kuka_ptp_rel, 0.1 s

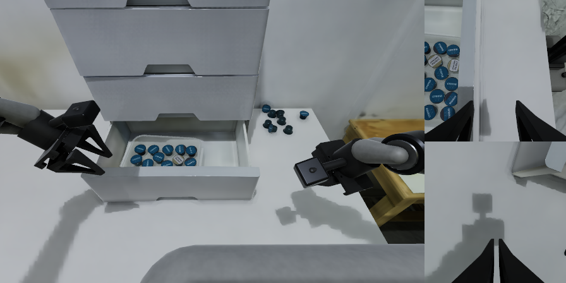R joints -95 83 -110 -133 4 15 -39, 321 -167 202, 19 25 -95, 92 29 26, 4. L joints -86 93 -96 -103 36 -18 -67, 334 285 258, 0 -61 -79, -100 0 0, 42. Torso joints 587. Base. Camera 64 61 596, 70 0 -72, 0 -100 0

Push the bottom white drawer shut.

R: GRIP(4.0)
L: GRIP(42.2)
SET_base({forward -5.4, left 0.0, turn_left 0.00})
